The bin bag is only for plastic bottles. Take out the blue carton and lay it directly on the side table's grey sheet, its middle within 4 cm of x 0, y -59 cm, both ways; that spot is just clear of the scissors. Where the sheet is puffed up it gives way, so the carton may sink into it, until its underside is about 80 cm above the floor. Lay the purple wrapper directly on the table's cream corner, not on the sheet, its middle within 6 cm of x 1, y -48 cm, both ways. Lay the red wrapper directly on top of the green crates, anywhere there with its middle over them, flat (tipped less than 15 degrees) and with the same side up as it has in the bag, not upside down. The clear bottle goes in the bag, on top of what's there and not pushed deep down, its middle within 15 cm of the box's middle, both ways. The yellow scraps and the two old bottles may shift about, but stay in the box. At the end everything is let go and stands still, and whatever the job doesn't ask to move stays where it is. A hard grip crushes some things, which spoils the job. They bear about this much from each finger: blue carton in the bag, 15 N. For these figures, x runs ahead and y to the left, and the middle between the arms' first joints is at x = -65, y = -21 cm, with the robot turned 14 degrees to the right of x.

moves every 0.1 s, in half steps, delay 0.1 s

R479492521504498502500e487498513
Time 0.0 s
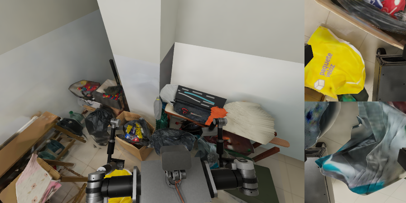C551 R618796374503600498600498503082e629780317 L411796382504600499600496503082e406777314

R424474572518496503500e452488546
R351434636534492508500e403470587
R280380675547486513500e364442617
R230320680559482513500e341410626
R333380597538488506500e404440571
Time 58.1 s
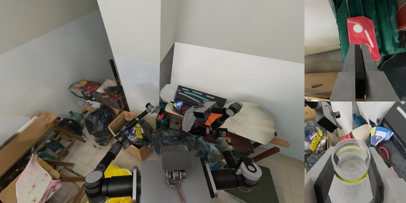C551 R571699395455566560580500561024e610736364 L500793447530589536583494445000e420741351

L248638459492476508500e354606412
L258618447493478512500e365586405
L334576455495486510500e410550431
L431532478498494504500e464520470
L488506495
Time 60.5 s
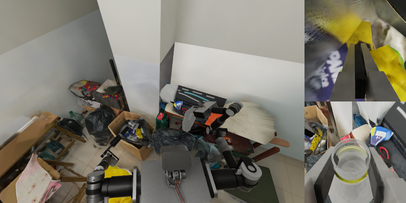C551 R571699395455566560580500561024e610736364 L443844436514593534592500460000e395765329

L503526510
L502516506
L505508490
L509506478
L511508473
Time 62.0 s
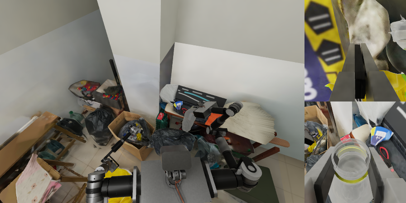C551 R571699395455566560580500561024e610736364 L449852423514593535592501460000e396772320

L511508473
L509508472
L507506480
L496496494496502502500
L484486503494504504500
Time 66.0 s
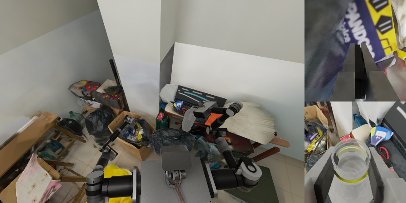C551 R571699395455566560580500561024e610736364 L432840427504599512584503445000e394757337

hold
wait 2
L498510506500500504500
L495520510500500506500
L497524512500500506500
L495526512500500508500
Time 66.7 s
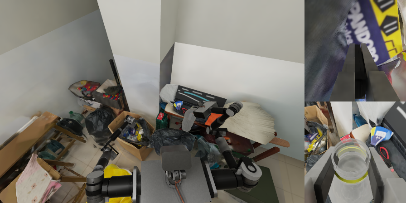C551 R571699395455566560580500561024e610736364 L431844429501599511584505446000e397756339

L495526512500500508500
L497522510500500506500
L498518504
L498518502
L505512488
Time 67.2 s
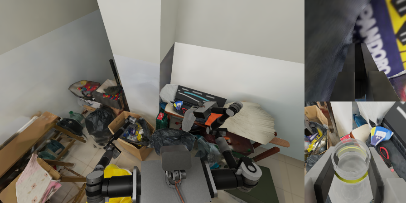C551 R571699395455566560580500561024e610736364 L430849431497599511583509446000e401755340

L509504476
L510504470
L509504472
L509504472
L509504472
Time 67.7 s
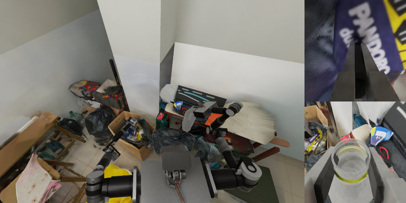C551 R571699395455566560580500561024e610736364 L434849426497599512583509445000e399759337

L507504472
L505492482
L502480492
L500472498
L500472498
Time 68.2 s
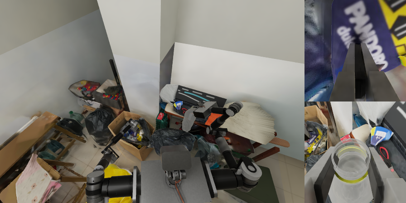C551 R571699395455566560580500561024e610736364 L434847421496599511583509445000e396761334

L500480498
L506492504512492503520
L511498511520484503520
L514504505516486501507
L512504503514488501521
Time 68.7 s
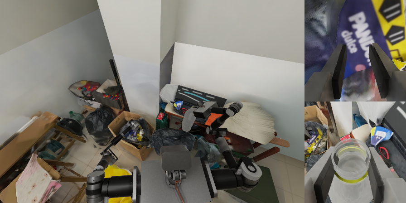C551 R571699395455566560580500561024e610736364 L436844423494598521587515454020e395763331

L512502505516488501521
L510502505516488501505
L508502502512490501500
L508502502510492501521
L508502502510492501521
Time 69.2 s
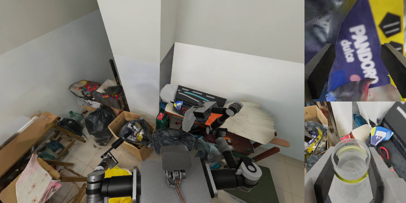C551 R571699395455566560580500561024e610736364 L438844424490594533591522466056e395767326

L508502502510492503505
L508502502508492502500
L508500502508494500500
L506500502508494500500
L504502500504496500500
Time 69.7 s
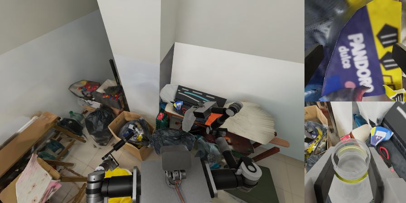C551 R571699395455566560580500561024e610736364 L439844425487591539593525473062e397770324

L504502500504496500520
L504500502506496500520
L504502502506496500506
L504502502506496500500
L504500500506496500500
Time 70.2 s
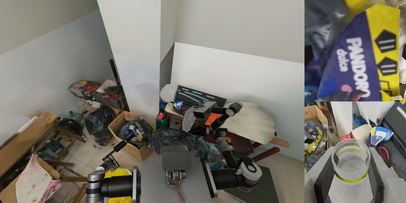C551 R571699395455566560580500561024e610736364 L440844426485589544594527479082e399772322

L504500500506494500500
L506502502506494500500e517512489
L506502502504496500500e517512489
L506502500504496500500
L504500502506496500500
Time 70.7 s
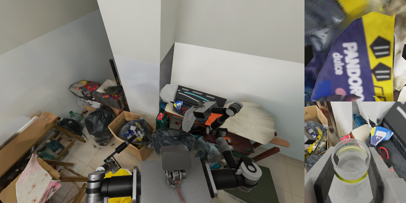C551 R571699395455566560580500561024e610736364 L442843427483586547595528484082e401774320

hold
hold
hold
hold
L500510500498512494500
L500518500497524490500
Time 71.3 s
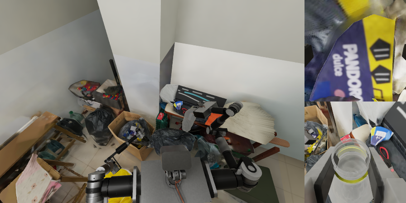C551 R571699395455566560580500561024e610736364 L443844427484586549595527483082e401774319

L492522498495526490500
L494522500495526490500
L494522508498514494500
L493524512
L497524514
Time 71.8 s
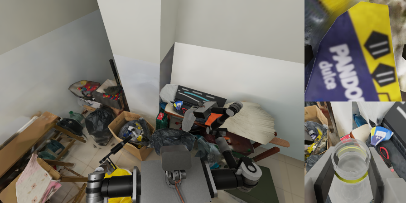C551 R571699395455566560580500561024e610736364 L442851428500588548592519465082e393772318

L499520512
L500510506500500500495
L500504500500502502495
L498504498498502502494
L498502498498500500494
